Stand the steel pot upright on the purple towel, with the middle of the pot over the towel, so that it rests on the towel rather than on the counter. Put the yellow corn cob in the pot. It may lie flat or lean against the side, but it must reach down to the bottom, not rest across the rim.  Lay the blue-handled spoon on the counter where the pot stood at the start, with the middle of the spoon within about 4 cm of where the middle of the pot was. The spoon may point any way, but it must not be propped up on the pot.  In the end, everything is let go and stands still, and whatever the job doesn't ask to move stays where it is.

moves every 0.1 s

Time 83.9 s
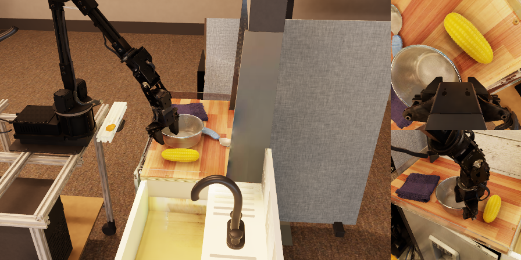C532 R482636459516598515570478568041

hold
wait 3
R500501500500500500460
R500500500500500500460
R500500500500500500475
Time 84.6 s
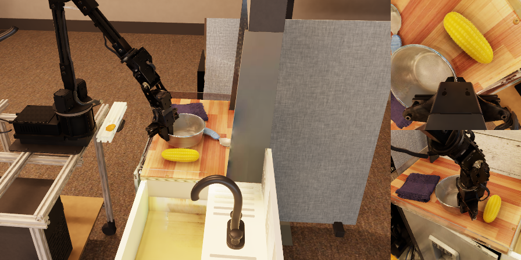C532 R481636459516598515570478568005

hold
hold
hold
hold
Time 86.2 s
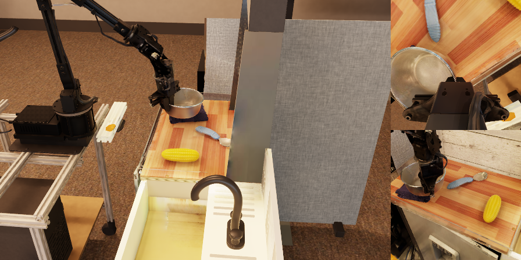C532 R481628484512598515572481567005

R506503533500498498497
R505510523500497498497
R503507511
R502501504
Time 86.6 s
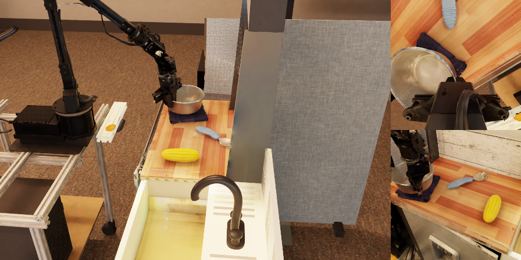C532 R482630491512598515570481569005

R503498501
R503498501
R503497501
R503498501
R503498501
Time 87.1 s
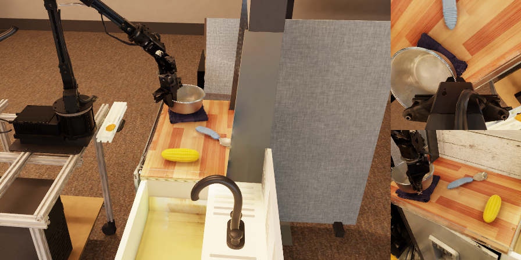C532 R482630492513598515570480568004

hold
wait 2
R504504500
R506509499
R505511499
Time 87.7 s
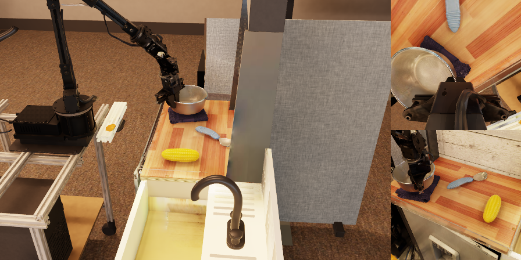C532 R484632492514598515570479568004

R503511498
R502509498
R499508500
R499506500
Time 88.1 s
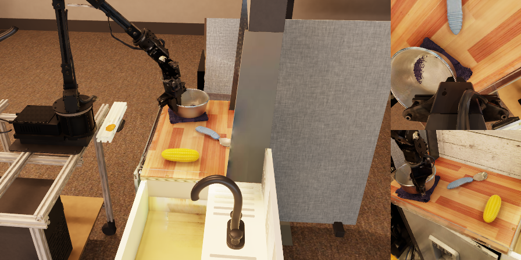C532 R485634492515598515569479569004

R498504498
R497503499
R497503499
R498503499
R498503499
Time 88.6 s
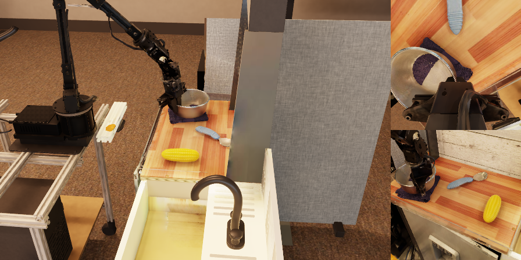C532 R485634492515598515569479569004

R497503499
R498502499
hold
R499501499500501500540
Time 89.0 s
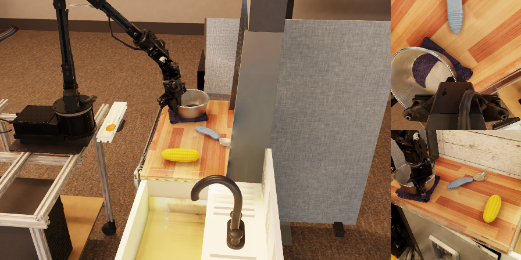C532 R485635492515598515569479569010

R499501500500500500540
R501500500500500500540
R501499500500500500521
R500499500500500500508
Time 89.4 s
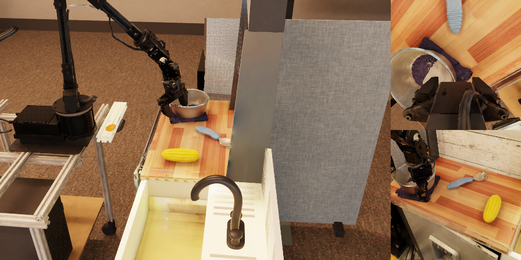C532 R485635492515598515569479569055

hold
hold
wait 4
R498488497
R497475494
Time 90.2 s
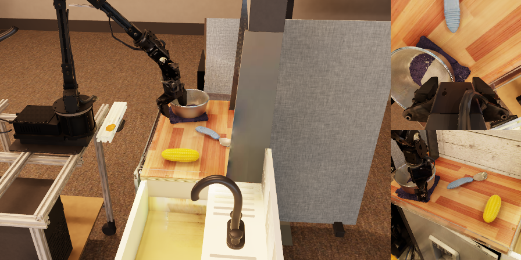C532 R484634492512598515570481569056

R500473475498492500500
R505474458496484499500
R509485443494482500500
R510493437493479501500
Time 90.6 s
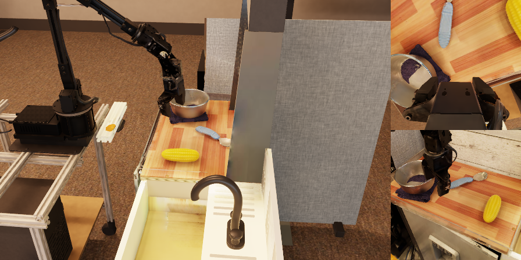C532 R485626475508599512548485587056

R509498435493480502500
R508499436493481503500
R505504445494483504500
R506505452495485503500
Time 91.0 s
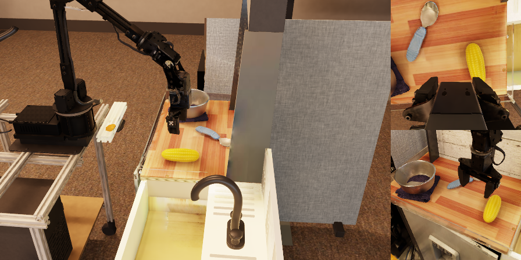C532 R489625452504600504519495598056

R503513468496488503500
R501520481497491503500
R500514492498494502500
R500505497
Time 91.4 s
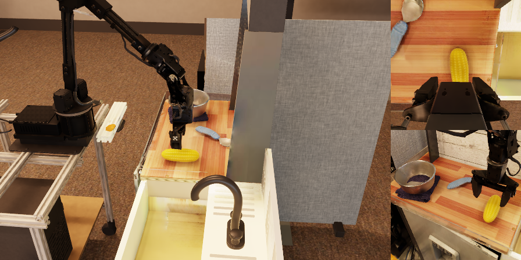C532 R489630446500600502509498600056

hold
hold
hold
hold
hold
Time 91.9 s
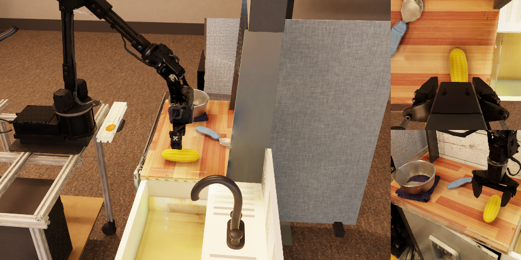C532 R489630445500600501508499600056

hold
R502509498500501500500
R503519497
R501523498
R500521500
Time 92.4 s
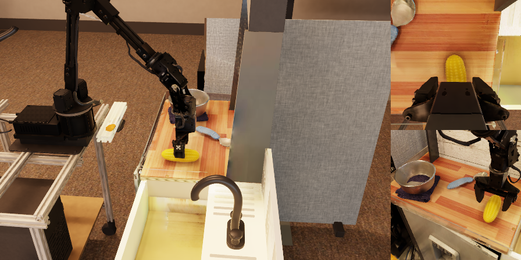C532 R491636444501600500509500600056

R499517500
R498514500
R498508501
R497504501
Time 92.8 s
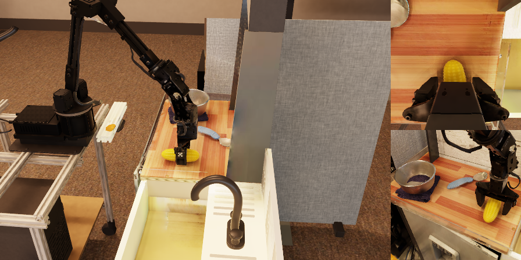C532 R492640444502600500509500600056

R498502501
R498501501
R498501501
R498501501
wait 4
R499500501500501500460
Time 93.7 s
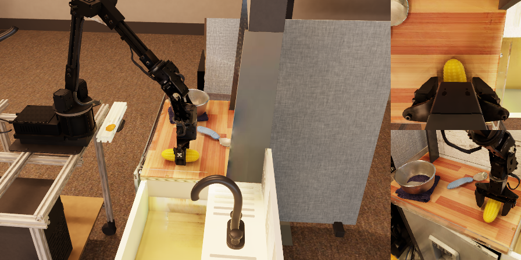C532 R492641444501600500509500600049

R499500500500501500460
R500500500500501500460
R500500500500500500470
R501499500500500500470
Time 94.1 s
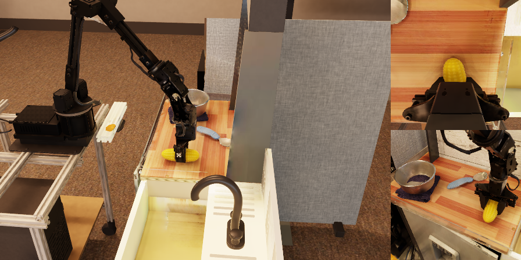C532 R491641444501600500509500600031

R501499500500500500470
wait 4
R500488500
R500476500
R500463501
R504450502499500497490
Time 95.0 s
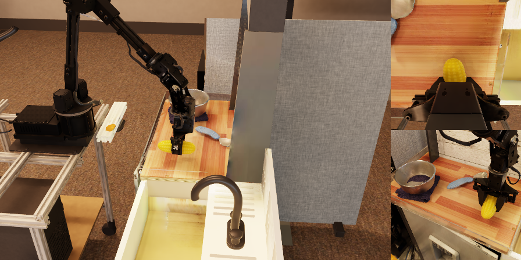C532 R489633445496600503509498600031

R507457522498500496490
R507469542498500497490
R507483557499497498490
R506492562500496498490
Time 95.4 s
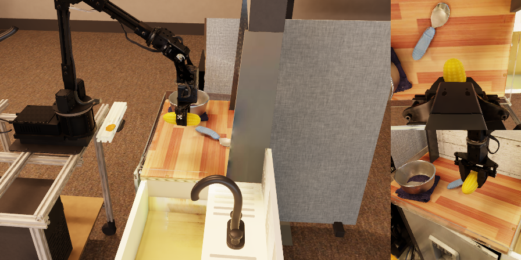C532 R492623460499600501513499599031

R505495562500496499490
R503497563500497499490
R503497561500496499490
R503498559500496500490
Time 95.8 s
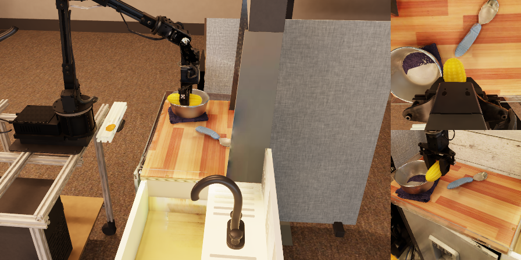C532 R493622483501600501512499599031

R503498551
R501502545499497501490
R500508532
R500513522
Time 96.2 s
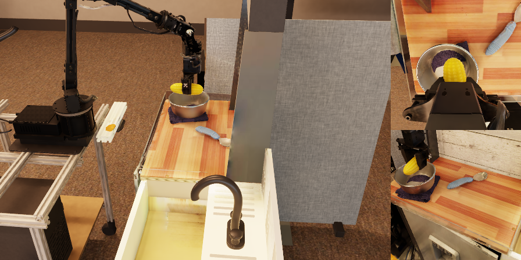C532 R493623498499600500510500599031

R500509511
R501503506
R502499504
R502499503
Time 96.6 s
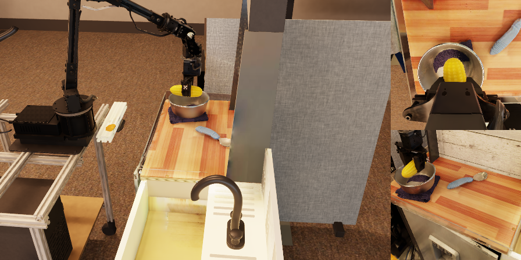C532 R493625499498600500510500600031

R501499503
R501499503
R501499502
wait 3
R501509501
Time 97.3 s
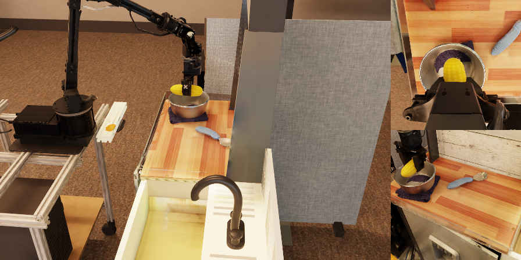C532 R494625500499600500510500600031

R503518502
R502523501
R500522500
R499519500
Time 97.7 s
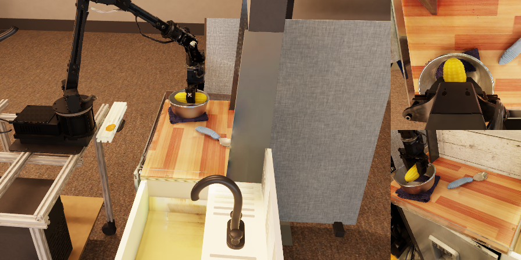C532 R497632501501600501510499600031

R497517500
R496514498
R496511499
R497507499
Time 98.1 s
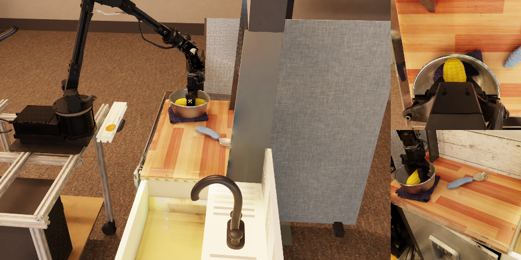C532 R496637501501600501510499600031

R497504498
R497502498
R498502499
R498502499
R497501499
R498501499
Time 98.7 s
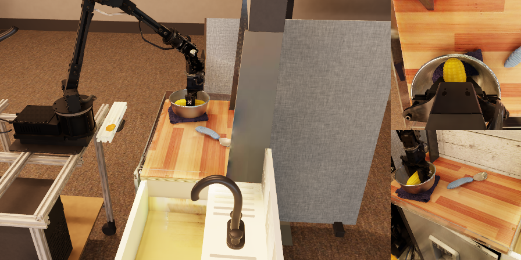C532 R496637501500600500510499600031

hold
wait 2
R499500500500500500517
R500500500500500500517
R500500500500500500513
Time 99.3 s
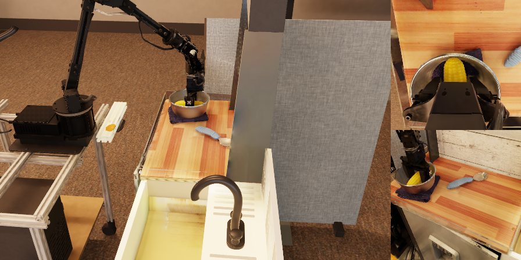C532 R496638501500600500510500600046

hold
hold
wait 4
R500487500
R500474500
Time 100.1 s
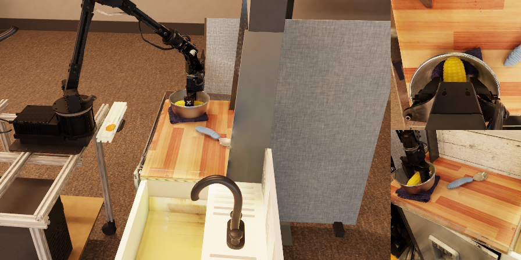C532 R495637501498600500510501600046

R503461494500507500500
R509449489501515498500
R519462470502519496500
R526480449501522497500
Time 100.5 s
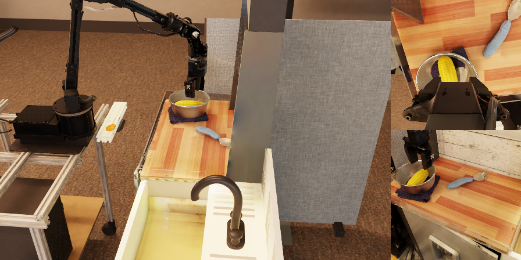C532 R498623494499600500528500596046

R527493439500525499500
R527498440500524499500
R519513456500520500500
R512528468500518501500
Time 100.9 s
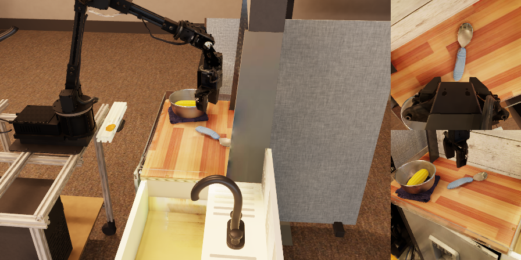C532 R507624474501600501556499583046

R506530484500514501500
R501527494500511501500
R500515497500505501500
R498506498
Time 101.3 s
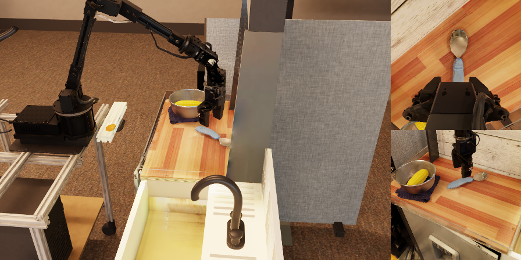C532 R509632472501600501566499576046

R499502498
hold
hold
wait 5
R499509499
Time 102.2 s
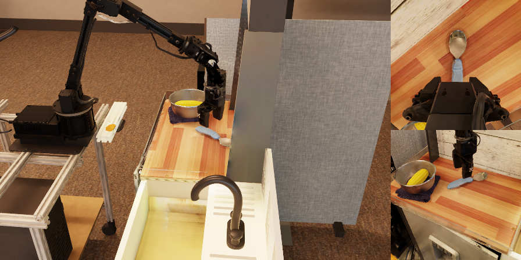C532 R509632472501600501566499575046

R497516499500501500500
R497518499
R498517499
R499514500
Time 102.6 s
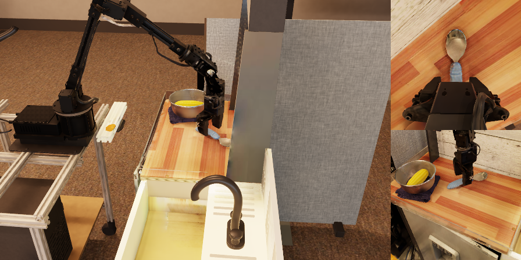C532 R509639471501600501566499575046

R499512500
R500506500
R500502500
hold
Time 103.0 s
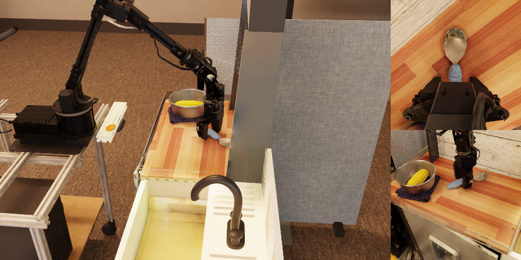C532 R509641471500600501566499575046

hold
R500500500500500500460
R501500500500500499460
R500500500500500500469
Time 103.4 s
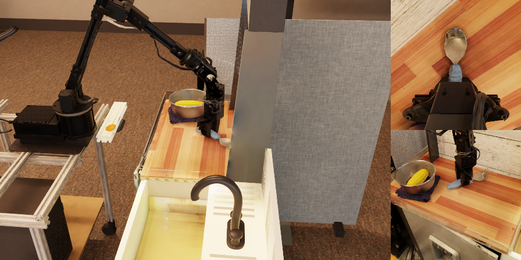C532 R509641471501600501566499575021

R500500500500500500480
R499501500500500500480
R499500500500500500480
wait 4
R499487500
R496475500
R478475498
R464476497
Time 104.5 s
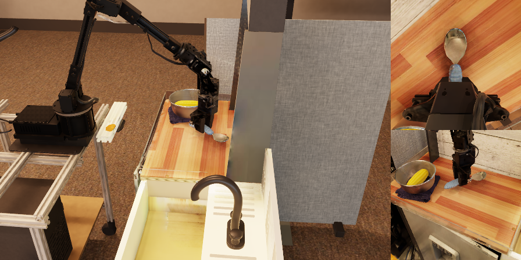C532 R502637471498600501567501574021

R460485496
R462492496
R472501497
R483506498
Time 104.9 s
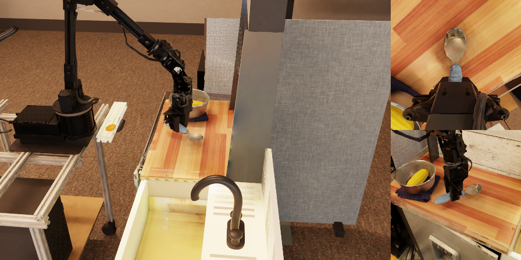C532 R487637469498600501567501574021

R493504499
hold
R503496500
R502496500
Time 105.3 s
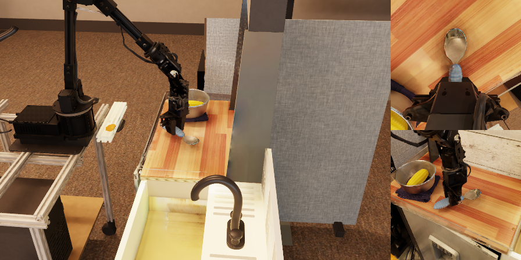C532 R486638469498600500567501574021

R502496500
R502497500
R501498500
hold
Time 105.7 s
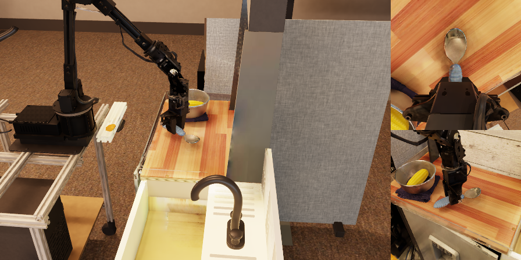C532 R486637469499600500567500574021

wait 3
R500507500
R501514500
R499516500
R496516500
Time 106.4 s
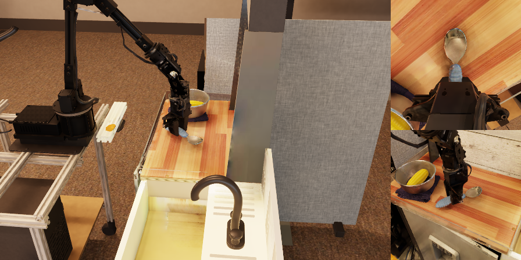C532 R488639469503600500567498574021

R496511500
R496506500
R497505500
R497505500
R497504500
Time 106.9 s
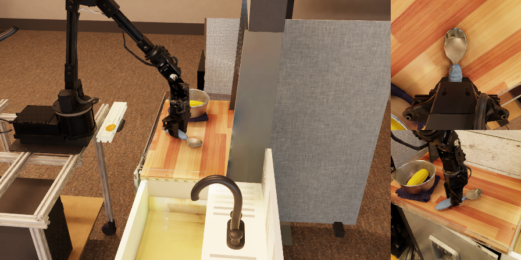C532 R488640469502600500567498574021

R497504500
R498503500
R499502500
hold
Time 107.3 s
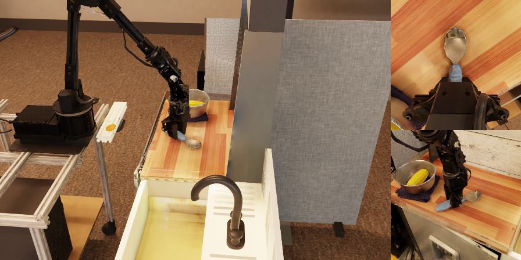C532 R487641469501600500567499574021

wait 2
R500500500500500500520
R500500500500500500520
R500500500500500500515
hold
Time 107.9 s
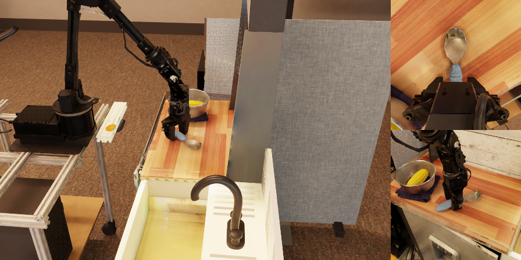C532 R487641469501600500567499574039

hold
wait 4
R500489500
R500478500
R499465502
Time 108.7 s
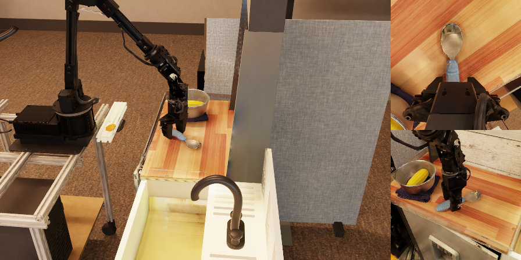C532 R485638469496600501567502574039

R500454503
R500448506500501496500
R496448509500500496500
R495453511500500496500
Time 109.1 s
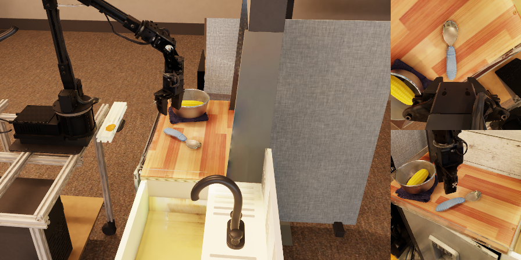C532 R482621471496600501568502574039

R495458512500500497500
R495466510
R497472509500499497500
R498483506500499497500
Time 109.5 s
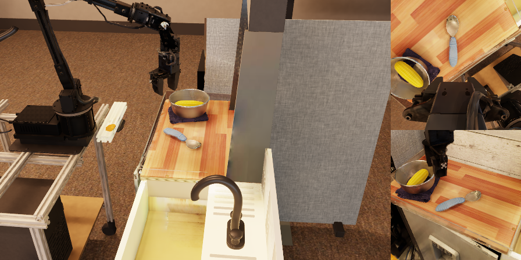C532 R480610474497600501568501574039

R500491503
R500494502
R500495502
R500495501
R500495502
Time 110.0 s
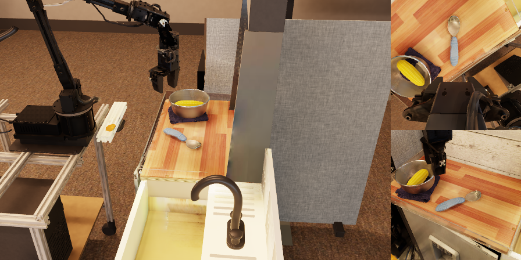C532 R480609474498600501567500574039

R500496501
R500497501
hold
hold
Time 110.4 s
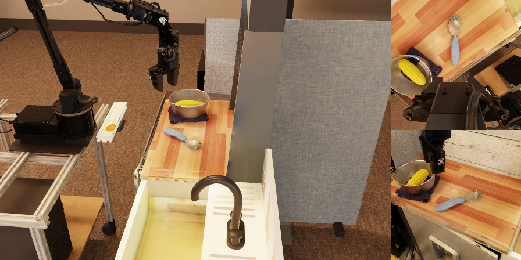C532 R480608474499600501567500574039

hold
hold
hold
hold
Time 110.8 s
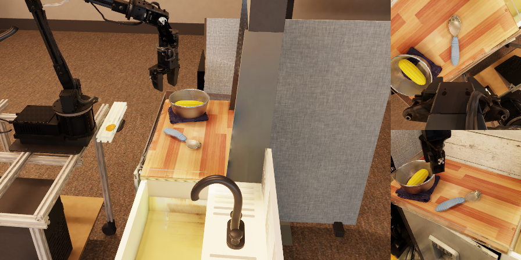C532 R480608474499600501567500574039

hold
hold
hold
hold
